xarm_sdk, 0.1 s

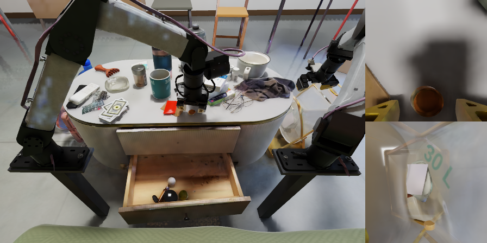R 447 -626 410, 29 -10 -95, -1 -99 10, 94. L 199 -33 489, 24 -1 -97, -17 -98 -3, 44. Camera -276 -8 900, 71 1 -71, 1 -100 0
right.set_servo_cartesian([446.5, -626.2, 409.6, 173.8, -17.1, 1.4])
right.set_gripper_position(846)
left.set_servo_cartesian([199.4, -32.9, 488.9, -178.2, -14.1, -10.4])
left.set_gripper_position(397)

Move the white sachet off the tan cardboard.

right.set_servo_cartesian([446.5, -626.2, 409.6, 173.9, -17.0, 1.4])
right.set_gripper_position(850)
left.set_servo_cartesian([204.0, -42.5, 492.5, -179.7, -16.5, -9.6])
left.set_gripper_position(408)
